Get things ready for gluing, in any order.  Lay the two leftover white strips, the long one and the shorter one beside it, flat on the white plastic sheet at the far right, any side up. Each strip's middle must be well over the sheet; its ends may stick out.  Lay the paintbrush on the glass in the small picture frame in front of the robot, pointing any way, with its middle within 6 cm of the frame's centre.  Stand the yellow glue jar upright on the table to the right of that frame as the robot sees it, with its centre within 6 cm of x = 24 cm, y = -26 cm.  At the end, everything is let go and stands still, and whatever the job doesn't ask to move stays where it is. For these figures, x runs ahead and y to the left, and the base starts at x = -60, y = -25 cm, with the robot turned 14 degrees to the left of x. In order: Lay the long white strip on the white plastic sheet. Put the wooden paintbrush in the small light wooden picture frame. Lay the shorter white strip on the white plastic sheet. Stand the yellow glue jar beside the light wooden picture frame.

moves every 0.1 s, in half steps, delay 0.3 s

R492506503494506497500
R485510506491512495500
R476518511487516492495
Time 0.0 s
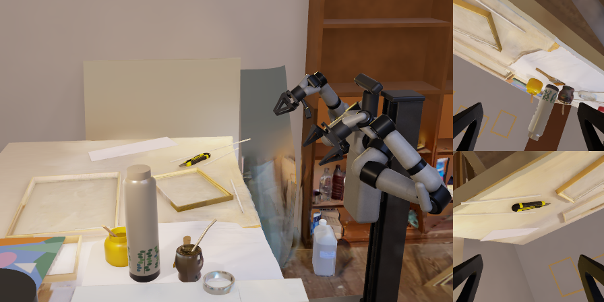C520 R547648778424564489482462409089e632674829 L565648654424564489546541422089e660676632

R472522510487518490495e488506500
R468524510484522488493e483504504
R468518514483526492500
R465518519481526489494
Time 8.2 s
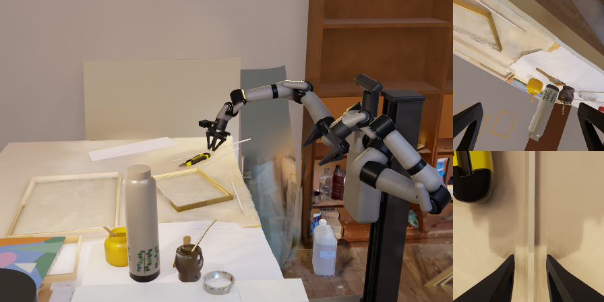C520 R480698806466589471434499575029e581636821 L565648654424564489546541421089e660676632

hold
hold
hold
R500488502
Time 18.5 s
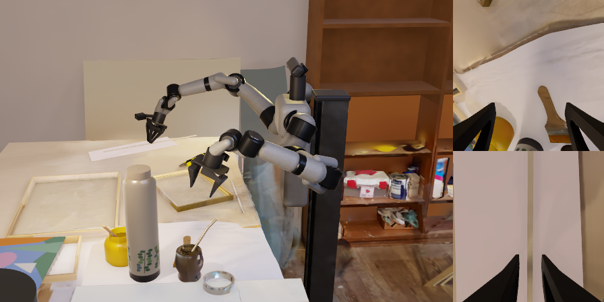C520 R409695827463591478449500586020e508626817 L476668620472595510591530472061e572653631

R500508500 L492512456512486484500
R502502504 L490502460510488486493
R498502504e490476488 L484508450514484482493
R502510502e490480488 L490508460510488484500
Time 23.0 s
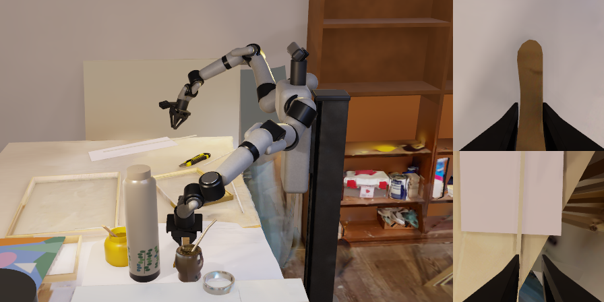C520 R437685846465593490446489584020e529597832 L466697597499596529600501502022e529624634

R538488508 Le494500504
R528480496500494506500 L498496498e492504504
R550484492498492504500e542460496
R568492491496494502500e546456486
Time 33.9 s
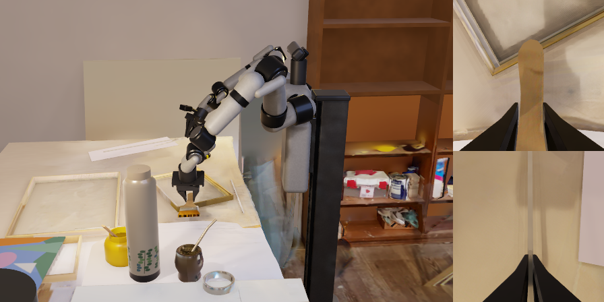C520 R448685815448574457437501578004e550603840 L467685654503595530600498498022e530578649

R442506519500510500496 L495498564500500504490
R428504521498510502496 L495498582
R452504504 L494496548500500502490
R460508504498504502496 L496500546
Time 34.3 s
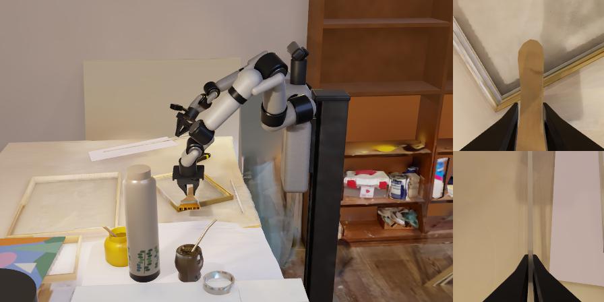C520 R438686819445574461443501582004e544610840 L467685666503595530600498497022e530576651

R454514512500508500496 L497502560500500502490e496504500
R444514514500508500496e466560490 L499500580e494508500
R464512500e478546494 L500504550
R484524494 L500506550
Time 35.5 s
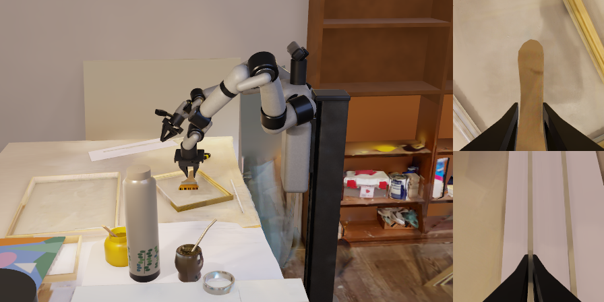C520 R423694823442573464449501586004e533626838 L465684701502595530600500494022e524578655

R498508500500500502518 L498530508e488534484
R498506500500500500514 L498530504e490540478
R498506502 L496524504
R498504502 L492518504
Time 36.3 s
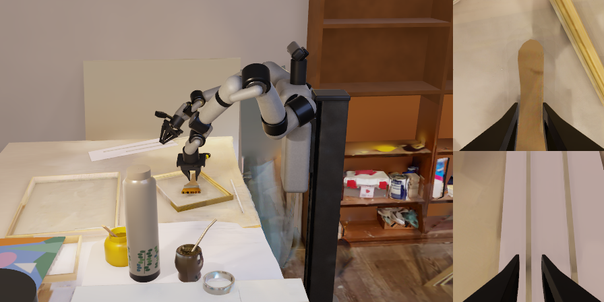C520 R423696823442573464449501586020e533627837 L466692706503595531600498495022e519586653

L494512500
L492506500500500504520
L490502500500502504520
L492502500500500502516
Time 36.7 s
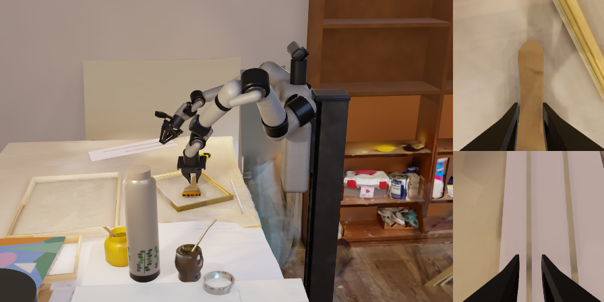C520 R423696823442573464449501586020e533627837 L467694706504595530600498495022e519589652

L494502502
L498502504
hold
hold
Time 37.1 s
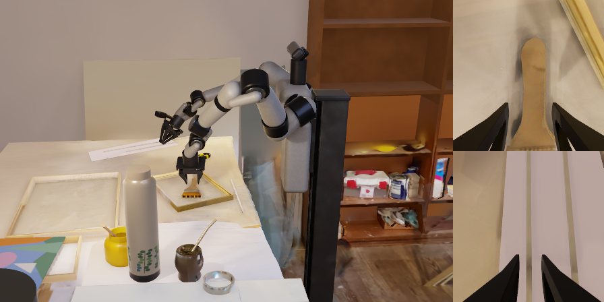C520 R423696823442573464449501586020e533627837 L466694706503595530600499495040e518589651

hold
hold
hold
hold
hold
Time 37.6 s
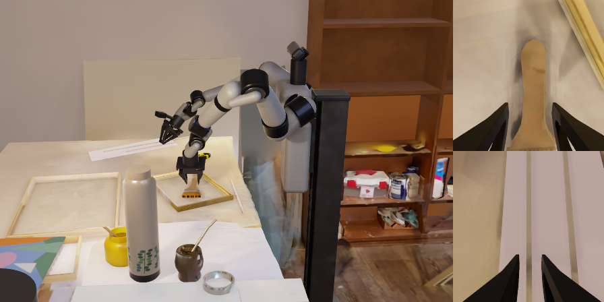C520 R423696823442573464449501586020e533627837 L466694706503595530600499495040e519589652

hold
R500484500 L498482500
R500468500 L500462498
R514444510 L494440476496502502500
R526424524 L492430454490504500500
R542434540 L486440442488504502505
R552456544 L484450442488504502505e536486482
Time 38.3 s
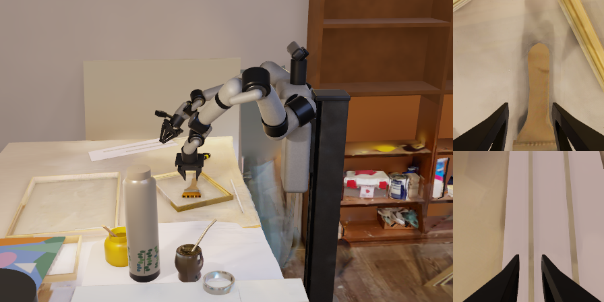C520 R424692822442573463448502585020e535623838 L464688705501595530600500495040e521586651

R556468538 L486460440488504500500e530492482
R552474534 L484462438488502500500
R548476532 L482458438488502502500
R546478530 L480454442488504504500
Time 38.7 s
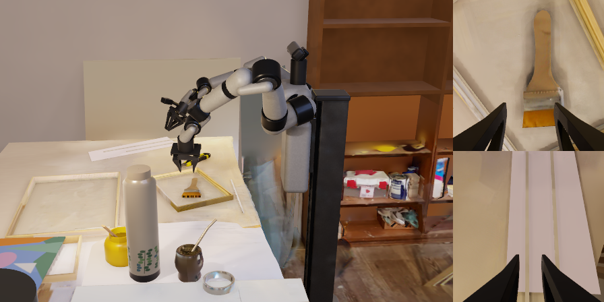C520 R433679830441573465449500586020e543611841 L461677691501598521600500493044e529580649

R536482522 L480462438488504502508
R526484518 L482470436486506502508
R522486510 L482474434484506502504
R514490504 L482482434482506502506
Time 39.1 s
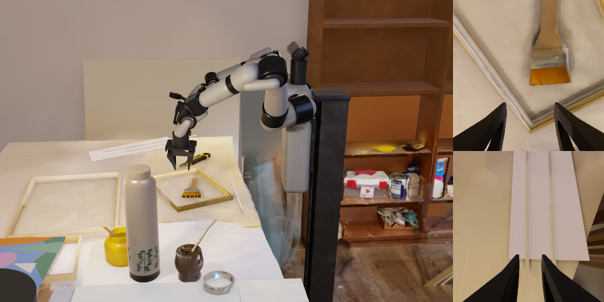C520 R441676835442574465449500586020e548603841 L456669679499599512600502491049e532578648

R508496502 L482490428478504502506
R502498496 L485496426478504502500
L483498426478506502507e498506498
L481500426478506502506e494510496
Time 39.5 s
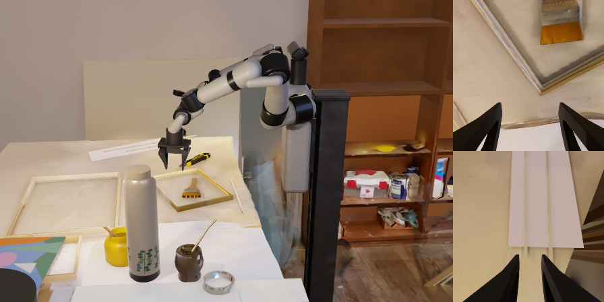C520 R443675836442574466449500586020e550600841 L452666667496600501599504488056e533576649

L484504430478506500500
L488512428478504498507
L485510426476504500507
L483508426476506502500
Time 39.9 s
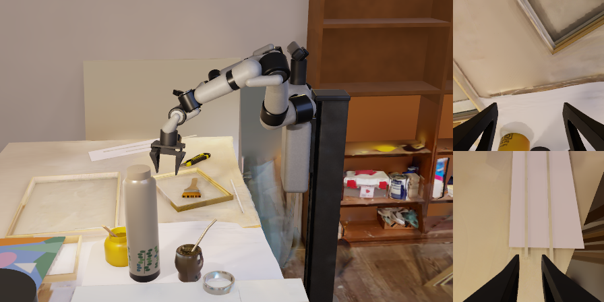C520 R443674836442574465449500586020e550600840 L447665652492599486599506484061e532576649

L483508426476506502506
L481506426478506502506
L482506428478506502500e488520494
L482508428478504502507e488522492
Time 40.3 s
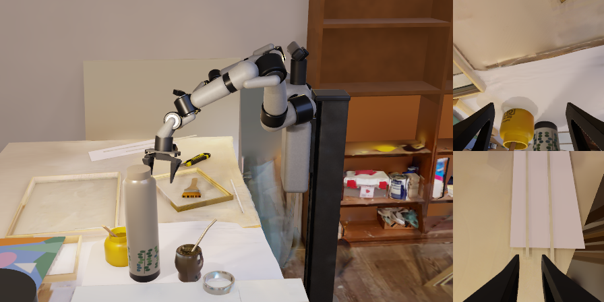C520 R443674836442573465449501586020e550600840 L443665638490595470598504480069e529578650

L482510428478504502506
L479508426476506502500
L481506426476506502507
L483508426478504502507
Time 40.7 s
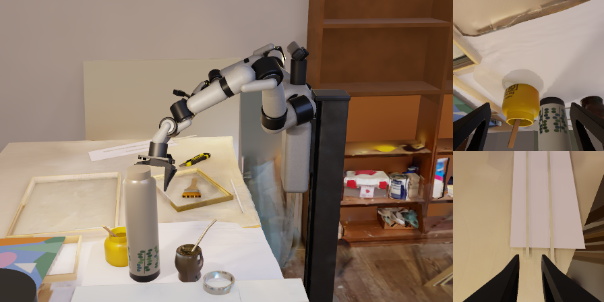C520 R443674836442573465449501586020e550600840 L439666623486589457597504477077e526581650

L484508430478504502500
L492508456486504500500e496524488
L494508464488504500505e498524486
L492506460488502500505
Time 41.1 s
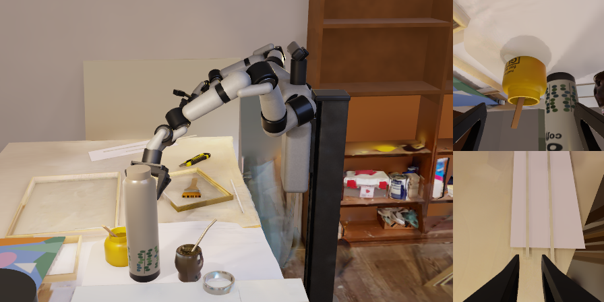C520 R443674836442573465449501586020e550600840 L434666609482581444596503473082e523585650

L494504458488500500500
L494504468490502500500
L492502474490504500500
L496502482492502500500
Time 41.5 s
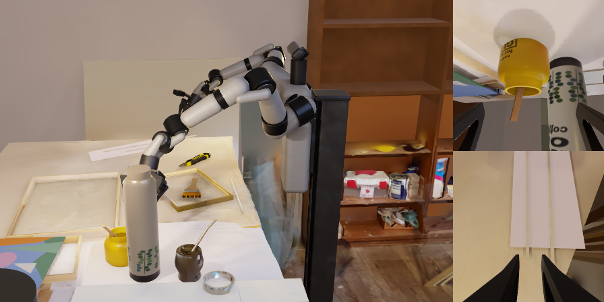C520 R443674836442574465449501586020e550600840 L433667601481576438596501472086e521588649

L498502486
L498502484494502500500e504514490
L496500482494502502500e504514490
L500506484496500500500
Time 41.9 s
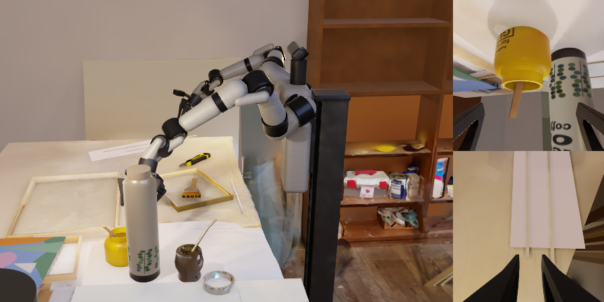C520 R443674836442574465449501586020e550600840 L431667598480573435596501471086e520590648

L500504480494500500500
L500502484
L500502490
L500500494
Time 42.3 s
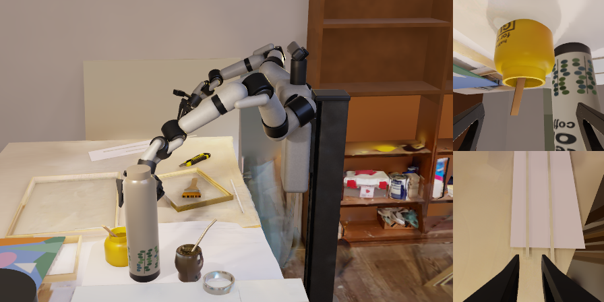C520 R443674836442574465449501586020e550600840 L430667595478571433595500469086e520592648

L502502496
L502502496
hold
hold
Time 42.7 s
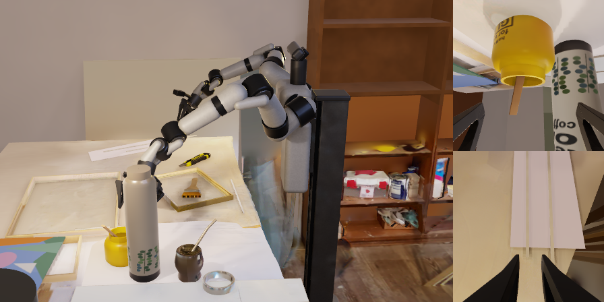C520 R443674836442573465449501586020e550600840 L430667594478571433595501470086e520592647

hold
L492514488
L484524476
L480542464
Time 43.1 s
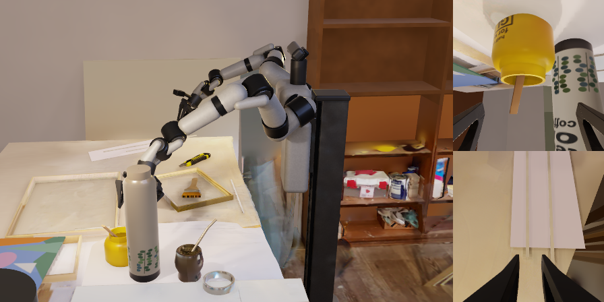C520 R443674836442573465449501586020e550600840 L430667594478570432595500469086e519594647

L478552460
L484554462
L490556468
L494542478
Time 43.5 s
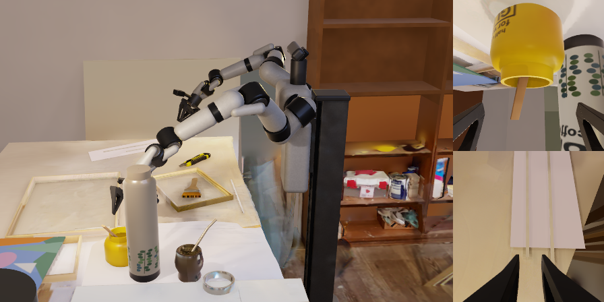C520 R443674836442573465449501586020e550600840 L425671586477569431595501469086e516602647

L496530486
L496516498502500498460
L496506504500500500460
L498504508502500500473
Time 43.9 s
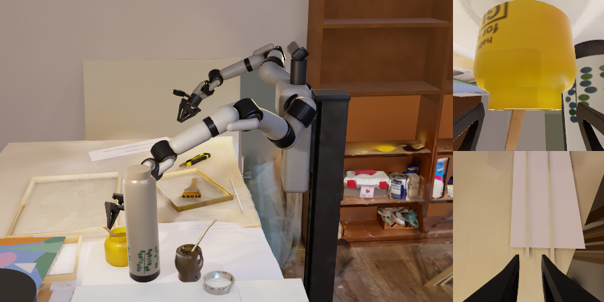C520 R443674836442573465449501586020e550600840 L424679580478569431595500470086e512612648

L500504504502498500482
L500506504502498500482
L500504504502498500482
L500504506
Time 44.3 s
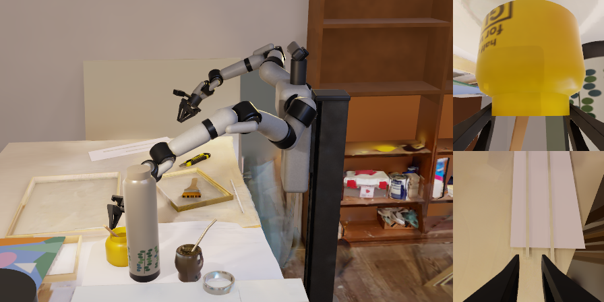C520 R443674836442573465449501586020e550600840 L423679580478569431595500469065e511614648

L500498504
L498478504
L500464504
L500432498
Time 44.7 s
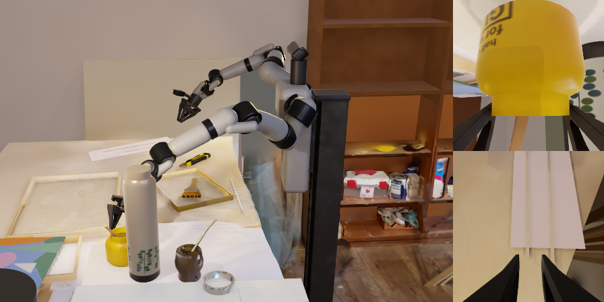C520 R443674836442573465449501586020e550600840 L423679580478569431595500470065e511613648

L498404490e520460490
L494418486494498506490e516474490
L492452488494500504490
L498484492
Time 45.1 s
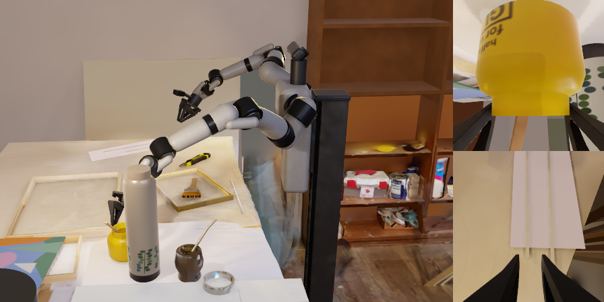C520 R443674836442573465449501586020e550600840 L424673582480572434595498469065e512610648

L500488494
L496480492
L496476490
L496478492
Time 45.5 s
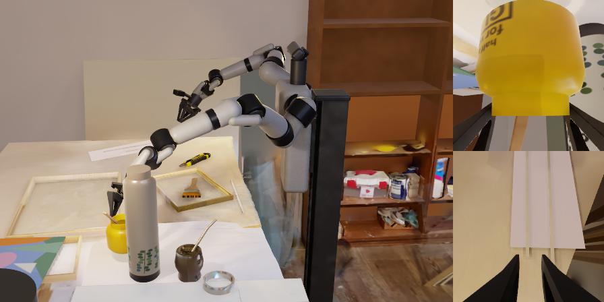C520 R443674836442573465449501586020e550600840 L424670582479572434595499469065e514607647

L496484494
L498492494
hold
hold
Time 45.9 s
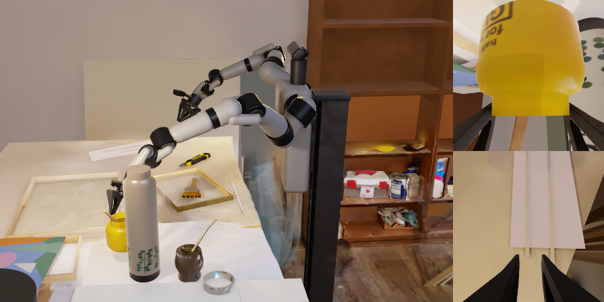C520 R443674836442573465449501586020e550600840 L424667581479571432595499469065e514607647

L500506502
L500506502
L500504500
hold
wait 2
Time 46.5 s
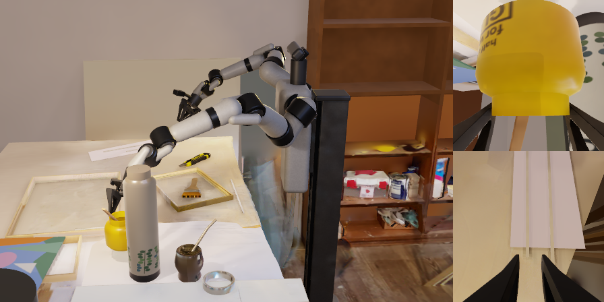C520 R443674836442573465449501586020e550600840 L424667581479570432595499469065e514607647

hold
L500500524500506500490
L502502550500514500490
L500498570502520502490
L500494568502522504490
L498490556502518504490
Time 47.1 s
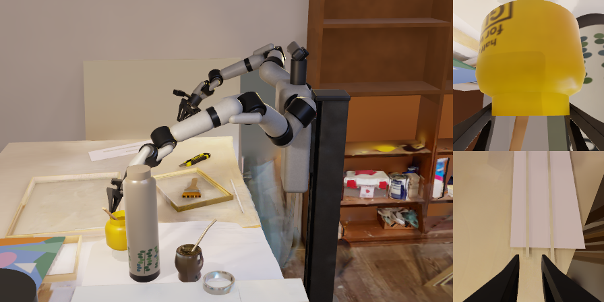C520 R443674836442573465449501586020e550600840 L424668588476570433593497463065e517603646

L498494560502518504490
L498496568502522502490
L497498580504526502490e530482486
L498498552502516502490e522494488
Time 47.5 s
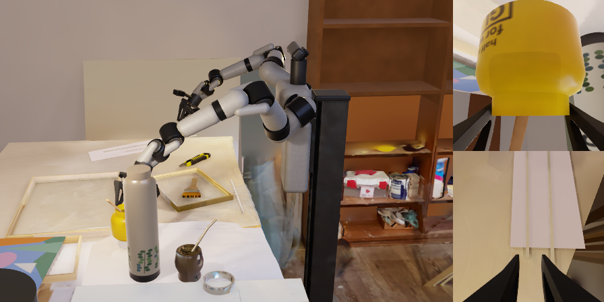C520 R443674836442573465449501586020e550600840 L425667598468570436589497454065e522596644

L498496550502514504490
L500498564502518502490
L501500582502524500490
L500500554502516502490
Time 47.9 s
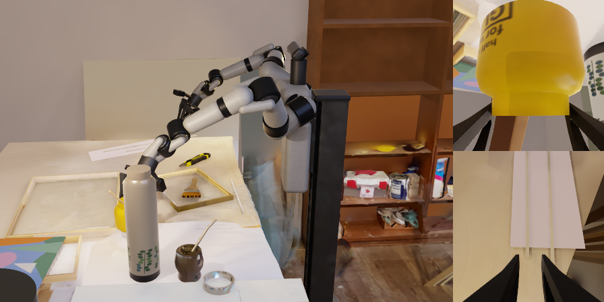C520 R443674836442573465449501586020e550600840 L425667611459570442581498441065e526592643

L500498550502516504490
L500498564502520502490
L501502586504526502490
L498500560504518502490e510504492
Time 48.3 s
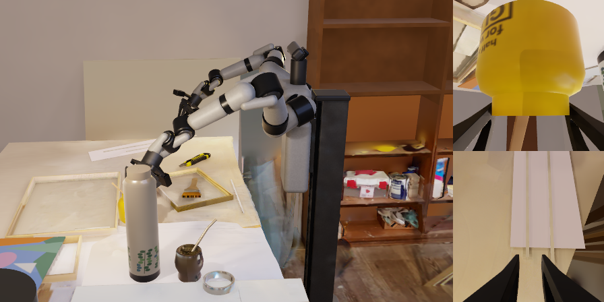C520 R443674836442573465449501586020e550600840 L425667623452570447573498432065e528589643

L496496556502516502490e510506492
L500498568502520502490
L507506584502524498490
L502504558502516500490
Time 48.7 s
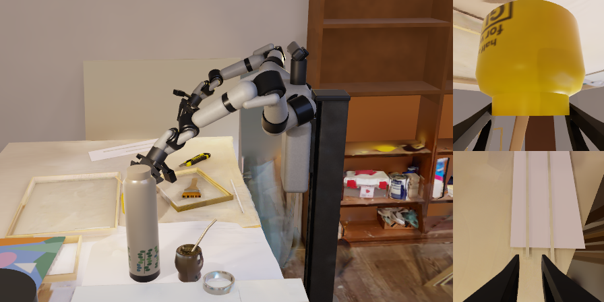C520 R443674836442573465449501586020e550600840 L424666633446570453565500424065e529588643

L498498556502516502490
L502500570502522502490
L503500590502528500490
L500500560502518500490
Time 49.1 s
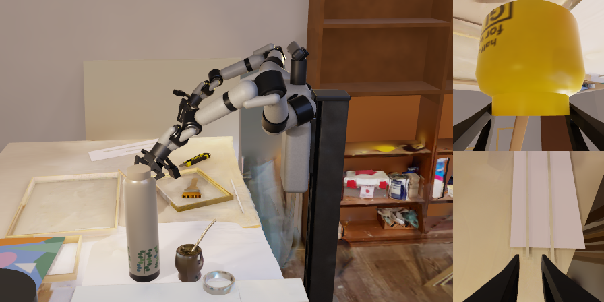C520 R443674836442573465449501586020e550600840 L425667644442570459557498418065e530588643

L502502558502518500490e500510494
L508510570504520498490e500514494
L511510586504524498490
L510514554502516496490
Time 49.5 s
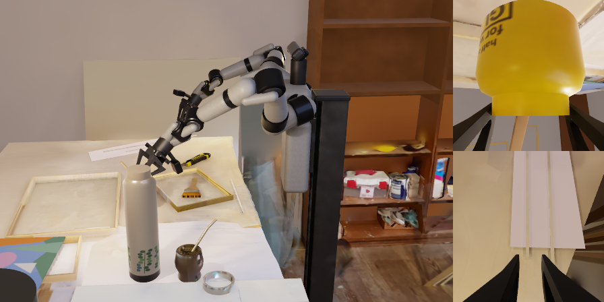C520 R443674836442573465449501586020e550600840 L425665659435569469543499410065e529587644

L508512554502516498490
L509510572502522498490
L509508590504526498490e490514502
L510512558504518496490e494518496
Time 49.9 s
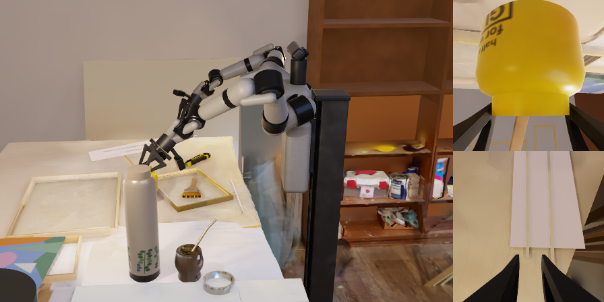C520 R443674836442573465449501586020e550600840 L425665670432569476532499405065e528588644

L510516550504516496490
L508512564502520498490
L509508584502526498490
L510508556502516498490e490514502
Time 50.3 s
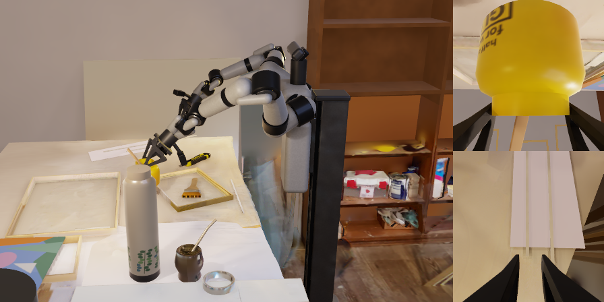C520 R443674836442573465449501586020e550600840 L426666681430570484521499402065e526588646

L512514554502516496490e490520500
L508514562504518496490
L507506574502522498490
L506506552502516498490
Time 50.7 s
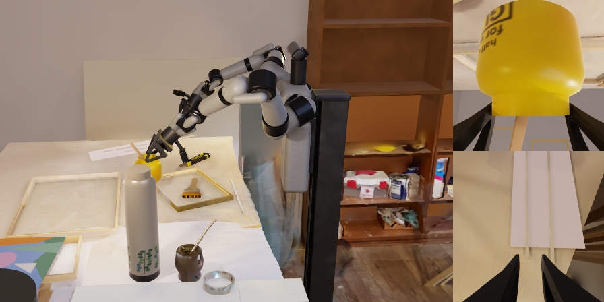C520 R443674836442573465449501586020e550600840 L427666695429570495507499400065e523588648

L508510552502516496490
L509512564504518496490e482518510
L511506584504524496490e478520514
L510512550504516496490
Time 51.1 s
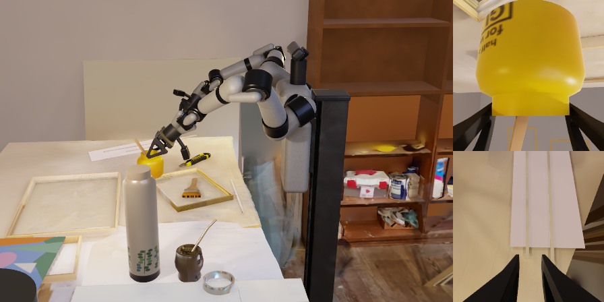C520 R443674836442573465449501586020e550600840 L427665707428569503494498400065e519590651

L508512546502514496490
L506508564502520498490
L509502584502524498490e476516524
L508508552502516496490e484524508
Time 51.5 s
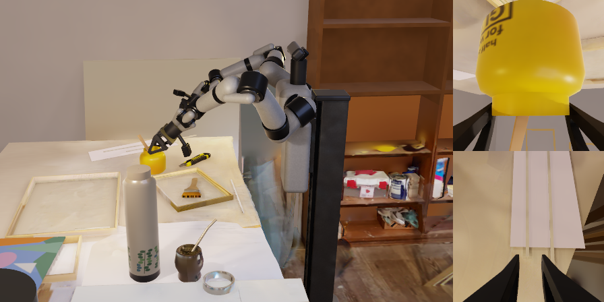C520 R443674836442573465449501586020e550600840 L427666717429570511484499401065e516591654

L508512546502514496490
L506510558502518498490
L511504580502526498490
L510506552502518498490e484520514
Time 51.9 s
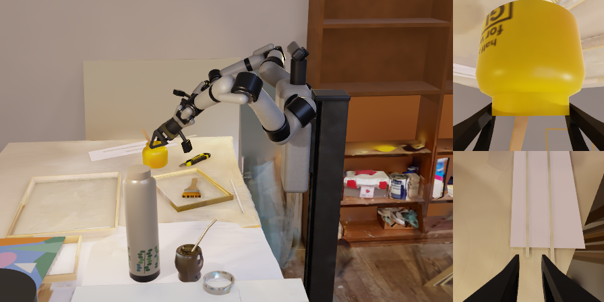C520 R443674836442573465449501586020e550600840 L427666731431570521470499405065e511593660

L506518542502514498490e482530510
L504526546502514496490
L506526548500514498490
L512516538502512498490
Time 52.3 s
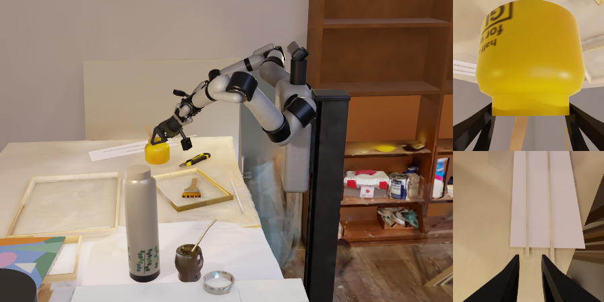C520 R443674836442573465449501586020e550600840 L428666742434569529459499409065e508594664

L506522516502506498490
L498524504e494530494
L502528502e494532492
L506528500
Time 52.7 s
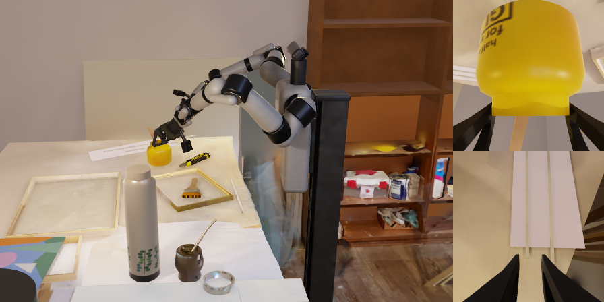C520 R443674836442574465449501586020e550600840 L429670749437570532453498412065e505597667

L504520498
L500514498
L500516498
L500518496
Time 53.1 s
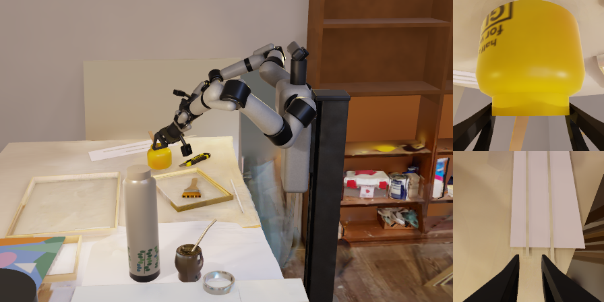C520 R443674836442574465449501586020e550600840 L429675750437570534452499412065e504601667

L500518496
L500514496
L500510496502498498526
L498504496502498498526
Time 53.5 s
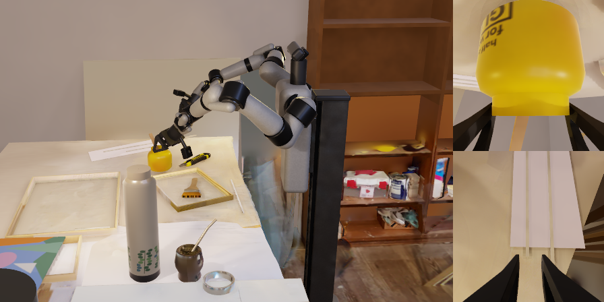C520 R443674836442574465449501586020e550600840 L429677750437570534452499412065e503602668

L500504496502498498521
L508512498500500496505
L508514498
L508512498
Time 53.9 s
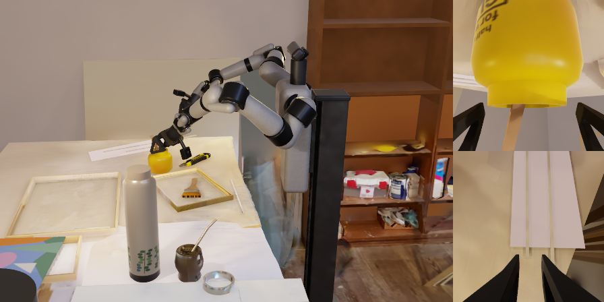C520 R443674836442574465449501586020e550600840 L428677750436569534452499412089e503602667

L506510498
L504508498
L504506498
L502504500
L502504500
L502504500
hold
L502504500
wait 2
L510490496
L520476490
L534454478
L538432474
L538428470
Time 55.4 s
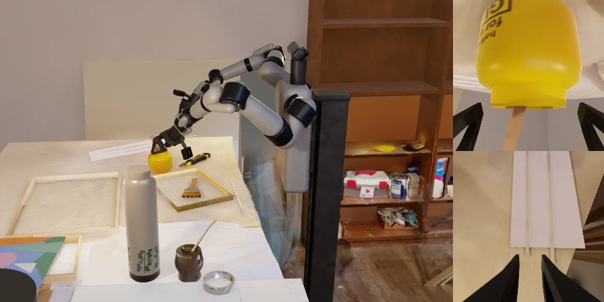C520 R443674836442574465449501586020e550600840 L433676748439571534452501412089e506600664

L536432470
L526448476
L518462484
L508482490
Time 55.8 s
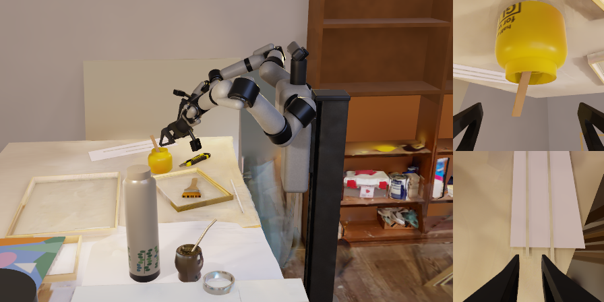C520 R443674836442574465449501586020e550600840 L441664744438571535452501412089e512596658

L500492496
L496498498
hold
hold
